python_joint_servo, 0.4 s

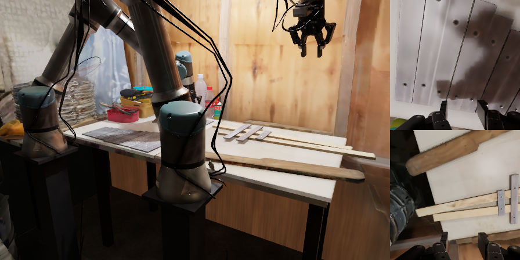R joints 40 -104 104 -106 -78 -35, 437 -533 365, 34 -8 -94, 22 97 0, 46. L joints 54 -58 98 -144 -74 -48, 674 71 57, 35 9 -93, -25 97 1, 46. Camera -571 -664 385, 83 47 -29, 49 -87 0
right.servo_j([0.703, -1.821, 1.821, -1.859, -1.364, -0.612])
right.gripper.move(0.046)
left.servo_j([0.948, -1.011, 1.712, -2.512, -1.289, -0.839])
left.gripper.move(0.046)

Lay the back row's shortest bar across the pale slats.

left.servo_j([1.155, -1.127, 1.925, -2.624, -1.326, -0.749])
